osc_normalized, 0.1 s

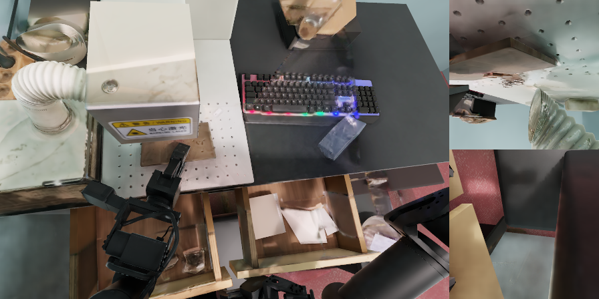R -37 -51 -161, 16 56 -81, -11 83 55, 99. L 292 42 33, 85 -40 -35, 31 -15 94, 27. Camera 157 28 497, 28 -17 -95, -14 -98 14

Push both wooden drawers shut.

[0.036, 0.003, 0.000, -0.002, -0.007, -0.026, -0.84, -0.014, 0.002, 0.001, 0.000, 0.000, 0.000, 0.48]
